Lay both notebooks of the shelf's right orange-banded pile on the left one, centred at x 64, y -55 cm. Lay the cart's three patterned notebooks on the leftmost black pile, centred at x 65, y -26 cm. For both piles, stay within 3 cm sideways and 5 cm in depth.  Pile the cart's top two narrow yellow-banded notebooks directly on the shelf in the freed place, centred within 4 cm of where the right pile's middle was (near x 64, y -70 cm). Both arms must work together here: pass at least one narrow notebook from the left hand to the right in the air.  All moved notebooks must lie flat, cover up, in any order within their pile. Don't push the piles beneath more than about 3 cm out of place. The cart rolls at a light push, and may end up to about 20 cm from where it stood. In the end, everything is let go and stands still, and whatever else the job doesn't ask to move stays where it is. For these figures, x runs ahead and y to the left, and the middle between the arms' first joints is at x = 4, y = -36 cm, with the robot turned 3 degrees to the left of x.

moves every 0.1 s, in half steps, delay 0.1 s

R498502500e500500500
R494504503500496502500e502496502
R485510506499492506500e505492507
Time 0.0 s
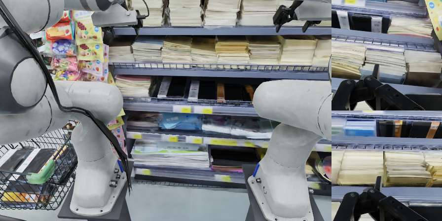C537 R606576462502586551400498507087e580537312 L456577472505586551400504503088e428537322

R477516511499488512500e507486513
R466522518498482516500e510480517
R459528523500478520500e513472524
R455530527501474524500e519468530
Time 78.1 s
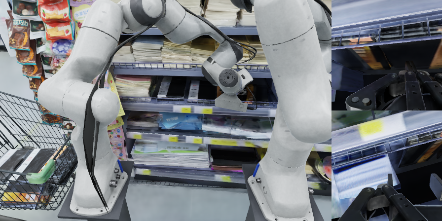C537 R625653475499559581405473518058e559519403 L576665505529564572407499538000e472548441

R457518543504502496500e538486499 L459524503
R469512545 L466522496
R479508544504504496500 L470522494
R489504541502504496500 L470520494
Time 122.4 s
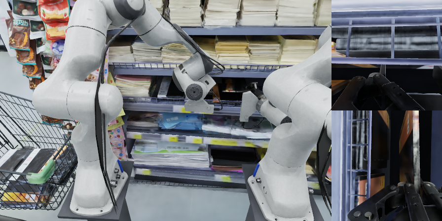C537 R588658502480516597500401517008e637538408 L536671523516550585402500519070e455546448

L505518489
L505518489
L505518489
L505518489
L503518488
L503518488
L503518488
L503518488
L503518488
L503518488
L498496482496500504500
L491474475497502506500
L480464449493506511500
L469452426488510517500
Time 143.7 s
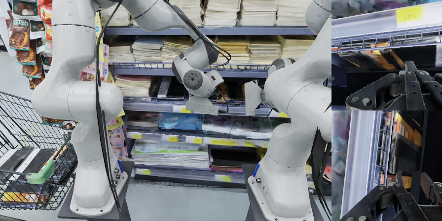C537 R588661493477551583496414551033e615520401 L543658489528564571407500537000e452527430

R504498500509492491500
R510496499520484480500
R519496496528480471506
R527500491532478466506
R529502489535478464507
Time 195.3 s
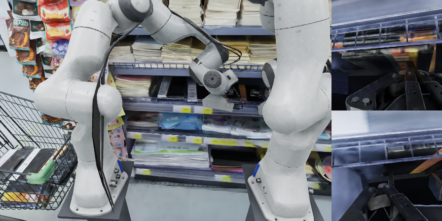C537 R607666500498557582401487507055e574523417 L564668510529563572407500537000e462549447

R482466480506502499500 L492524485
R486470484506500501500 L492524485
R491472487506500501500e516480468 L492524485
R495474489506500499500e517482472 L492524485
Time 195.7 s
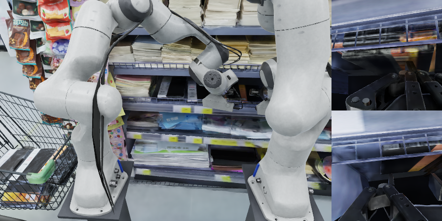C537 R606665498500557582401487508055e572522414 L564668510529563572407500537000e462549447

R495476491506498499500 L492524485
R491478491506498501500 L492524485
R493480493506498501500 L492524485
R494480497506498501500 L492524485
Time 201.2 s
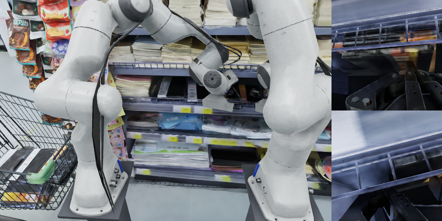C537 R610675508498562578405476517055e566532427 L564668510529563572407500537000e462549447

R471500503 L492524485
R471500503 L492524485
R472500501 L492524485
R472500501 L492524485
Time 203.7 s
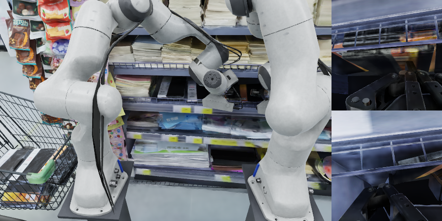C537 R610670505499558582402485509055e564530423 L564668510529563572407500537000e462549447

R465480486504492502500 L492524485
R465480486504492502500 L492524485
R465482486504492502500 L492524485
R465482486504492504500 L492524485
R465482486504492504500 L492524485
R465482486504492504500 L492524485
R465482486504492504500 L492524485
R465482486504492504500 L492524485
R465482486504492504500 L492524485
R500500500500500500500 L492524485
L492524485
L492524485
L492524485
R492500499 L492524485
R486500500 L492524485
R478500499502498502500 L492524485
R472500499 L492524485
R468492494502496502500 L492524485
R465484492504494502500 L492524485
R463478488506490501500 L492524485
R462470483506488501500 L492524485
R460462477508486501500 L492524485
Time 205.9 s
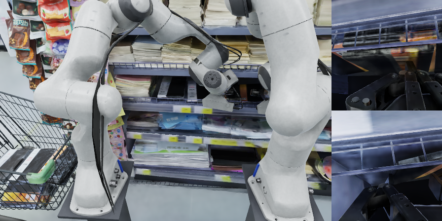C537 R610670505499558582401486509055e564530423 L564668510529563572407500537000e462549447

R459456473510486503500 L492524485
R457454469512486503500 L492524485
R458456467510488503500 L492524485
R456460463508490503500e519458446 L492524485
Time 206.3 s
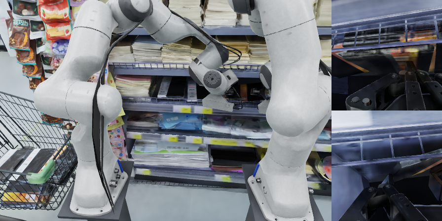C537 R609667504498556583401487506055e565528421 L564668510529563572407500537000e462549447

R456462463506492503500e515460445 L492524485
R458468463506496503500 L492524485
R460472463506498503500 L494524485
R462476463 L494524485
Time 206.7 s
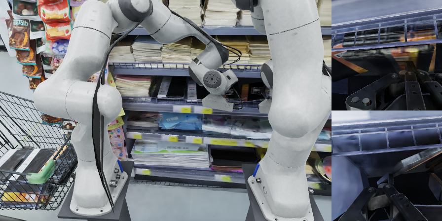C537 R608664502498554584401487506055e566525417 L563668510529563572407500537000e462549447

R464478464504500502500 L494524485
R465482470 L494524485
R467484474e512476465 L494524485
R468488480e508482471 L494524485
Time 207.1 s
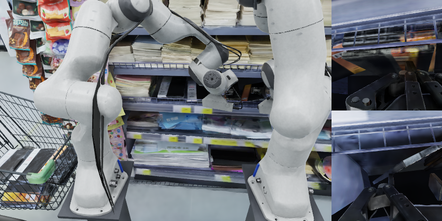C537 R607662499499554584401487507055e567523414 L563668510529563572407500537000e462548447

R470490482 L494524485
R472494485 L494524485
R472494485 L494524485
R472494485 L494524485
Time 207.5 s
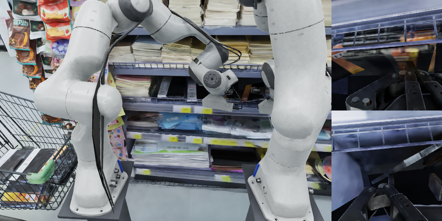C537 R607661499499553585401487506055e566522413 L563668510529563572407500537000e462548447

R472494485 L494524485
R472494485 L494524485
R472494485 L494524485
R472494485 L494524485
R472494485 L494524485
R472494485 L494524485
R472494485 L494524485
R470500484 L494524485
R468502484 L494524485
R466504480 L494524485
R467504476 L494524485
R465506474e484496486 L494524485
R465504472e482496484 L494524485
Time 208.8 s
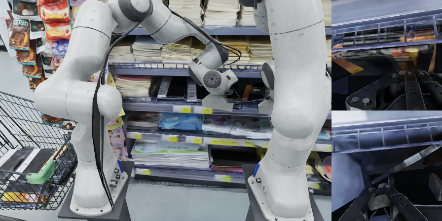C537 R607661498499553585401487507055e566522413 L563668510529563572407500537000e462548447

R465504472 L494524485
R465504474 L494524485
R466506478 L494524485
R466506478 L494524485
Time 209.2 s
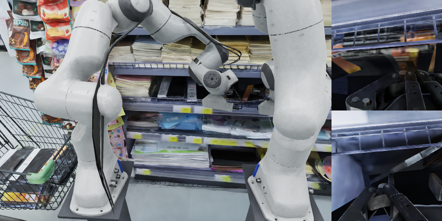C537 R607661497500553584401488507055e565522412 L563668510529563572407500537000e462548447

R468506478 L494524485
R468506478 L494524485
R468506478 L494524485
R468506478 L494524485
R468506478 L494524485
R468506478 L494524485
R468506478 L494524485
R468506478 L494524485
R468506478 L494524485
R468506478 L494524485
R468506478 L494524485
R470510480 L494524485
R472512481 L494524485
R474516481 L494524485
R476518481 L494524485
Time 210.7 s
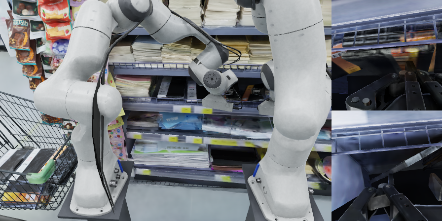C537 R607661497500553585401488507055e564522412 L563668510529563572407500537000e462548447

R478520483 L494524485
R478522483 L494524485
R478522483 L494524485
R478522483 L494524485
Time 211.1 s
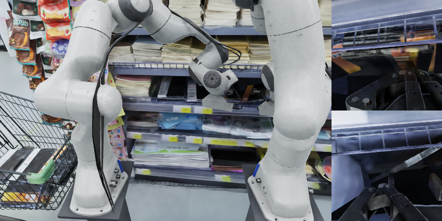C537 R607661497499552585401488506055e564523413 L563668510529563572407500537000e462548447

R478520481 L494524485
R478520481 L494524485
R478520481 L494524485
R478520481 L494524485
R478520481 L494524485
R478520481 L494524485
R478520481 L494524485
R478520481 L494524485
R478520481 L494524485
R478520481 L494524485
R478520481 L494524485
R482516484 L494524485
R488514486 L494524485
R493512487 L494524485
R497510488 L494524485
R503510490 L494524485
R509508491 L494524485
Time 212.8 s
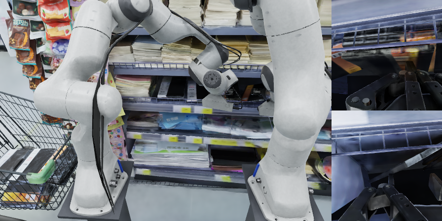C537 R607662497499552585401488506055e563523413 L563668510529563572407500537000e462548447

R513508491 L494524485
R519506494 L494524485
R525504495 L494524485
R530502498 L494524485
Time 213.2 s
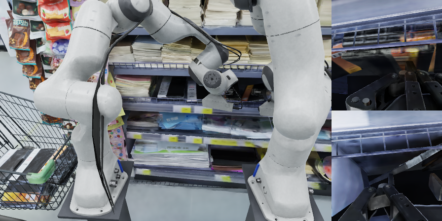C537 R607662496497553585401487505055e563524414 L563668510529563572407500537000e462548447

R530500500 L494524485
R528498501 L494524485
R524496501 L494524485
R520496502 L494524485
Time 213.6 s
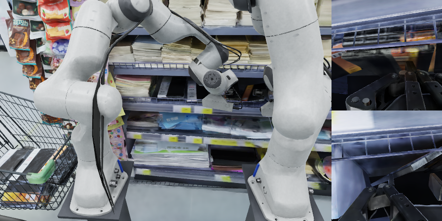C537 R609663496497554584401487505055e563524415 L563668510529563572407500537000e462548447

R518496502 L494524485
R518496502 L494524485
R512496499 L494524485
R506498501 L494524483
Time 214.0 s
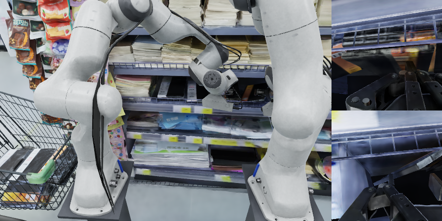C537 R610663496497553585401486505055e564524415 L563668510529563572407500537000e462548447

L494524485
L494524485
L494524485
L494524485
L494524485
L494524485
R500498496505504509500 L494524485
R503496492510506517500 L494524485
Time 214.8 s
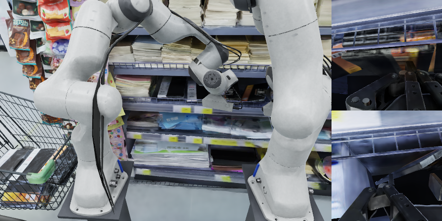C537 R611663496497553585401486505055e564524415 L563668510529563572407500537000e462548447

R505498491510512531500 L494524485
R508502487507516541500 L494524483
R506506487504520549500 L494524485
R503504490504520551500e553494510 L494524485
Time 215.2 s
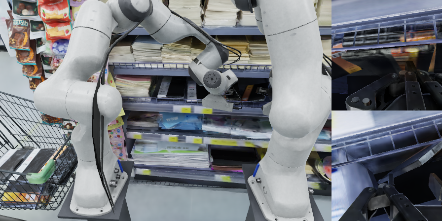C537 R612662497495549587404474509055e565525417 L563668510529563572407500537000e462548447

R501504492504520553494e555494511 L494524485
R501502492504520555494 L494524485
R498496498502518555494 L494524485
R494494501502518555500 L494524485
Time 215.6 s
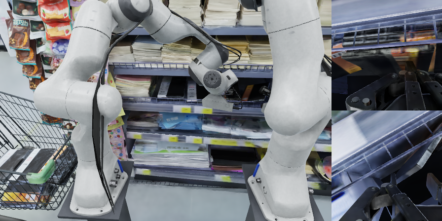C537 R613663496491546588415450518049e571526420 L563668510529563572407500537000e462548447

R489494505500518552500 L494524485
R487496509500516552500 L494524485
R483492508501514542500 L494524485
R481490508502510530500 L494524485
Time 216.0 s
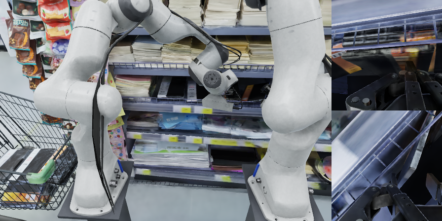C537 R613664496487544589433430525048e575526422 L563668510529563572407500537000e462548447

R483490506502508520500 L494524485
R487490505503504512500e526486487 L494524485
R492490503501504506500e526486485 L494524485
R498488502 L494524485
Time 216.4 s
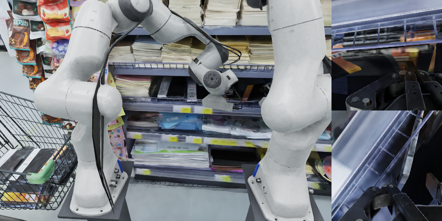C537 R610664496485542589443422527048e576526422 L563668510529563572407500537000e462548447

R500488502 L494524485
R498488502 L494524485
R498492500 L494524485
R498494498 L494524485
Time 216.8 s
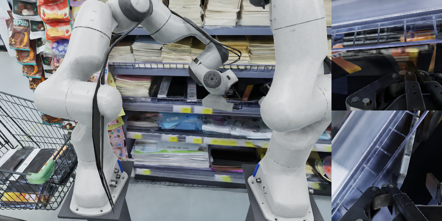C537 R610663497485541590445421527048e578526422 L563668510529563572407500537000e462548447

R498498496 L494524485
R498500496 L494524485
R498500496 L494524485
R498500496 L494524485
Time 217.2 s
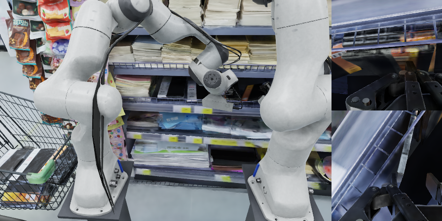C537 R610662497486541590445421528048e579524420 L563668510529563572407500537000e462548447

R498500496 L494524485
R498500496 L494524485
L494524485
L494524485
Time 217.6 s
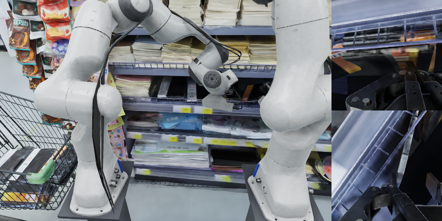C537 R610662497486541590445421528048e579524420 L563668510529563572407500537000e462548447

L494524485
L494524485
L494524485
R494498503501502506494 L494524485
R487496505503504510494 L494524485
R481494504504504515494 L494524485
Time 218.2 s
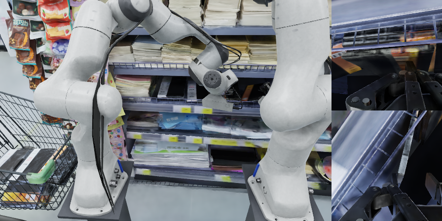C537 R610662496486542590445421528044e579524420 L563668510529563572407500537000e462548447

R475492507504506517500 L494524485
R471492507504506517500 L496524483
R471492507504506517500 L496524483
R475494507504504515500 L496524483
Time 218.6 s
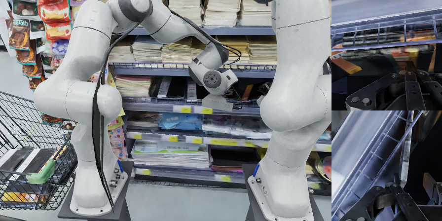C537 R608662496485540590448419528040e579524419 L563668510529563572407500537000e462548447

R477494505505504511500 L496524483
R477496505505502507500e506500501 L496524483
R477496505505500505500e508500501 L496524483
R483496506506500503500 L496524483
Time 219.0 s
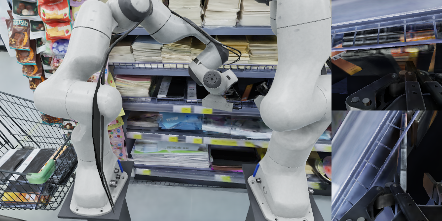C537 R604662497484539591451417527040e579524419 L563668510529563572407500537000e462548447

R493494505506502501500 L496524483
R498496504 L496524483
R498496504 L496524483
R498496504 L496524483
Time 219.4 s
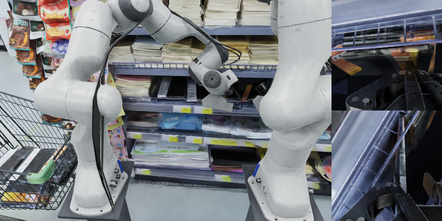C537 R603661497483538591451417526040e580523419 L563668510529563572407500537000e462548447

R498496504 L496524483
R498498504 L496524483
L496524483
L496524483
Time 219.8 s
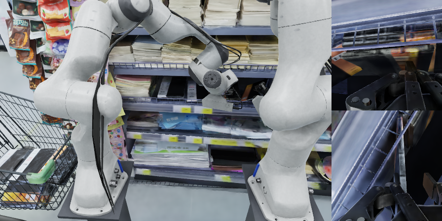C537 R603661497484537592452416525040e580524419 L563668510529563572407500537000e462548447

L496524483
L496524483
L496524483
L496524483
R504506498500500500478 L496524483
R506512497500500500478 L496524483
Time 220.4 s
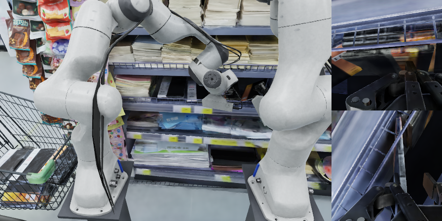C537 R603661497484536592452416525038e580524419 L563668510529563572407500537000e462548447

R508514497500500500481 L496524483
R511520495498500500473 L496524483
R511522495498500500481 L496524483
R511524495498500500483 L496524483
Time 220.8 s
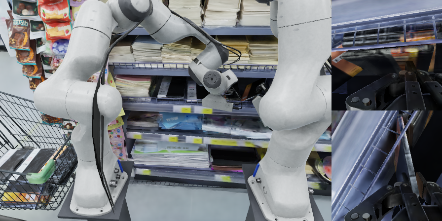C537 R604662497485536592452416525014e580524420 L563668510529563572407500537000e462548447

R506516499500498502490e508512517 L496524483
R500508504500498502491e509506511 L496524483
R500508504498498502491 L496524483
R500506504498498500491 L496524485
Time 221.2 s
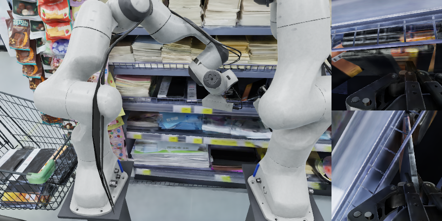C537 R605663496485536592452416525009e581526422 L563668510529563572407500537000e462548447

R500506504 L496524485
R500506504 L496524485
R500506504 L496524485
R500506504 L496524483
R500506504 L496524483
R500506504 L496524485
R498506502 L496524483
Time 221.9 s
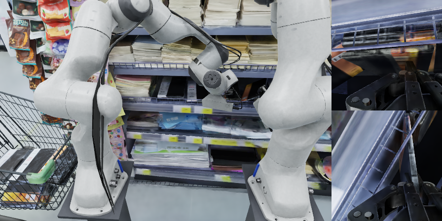C537 R605663496485536592452416525009e581526422 L563668510529563572407500537000e462548447

R498506500 L496524485
R496506498 L496524485
R496506498 L496524485
R496506498 L496524485
R505502495498498502491 L496524485
R511500491500496502491 L496524485
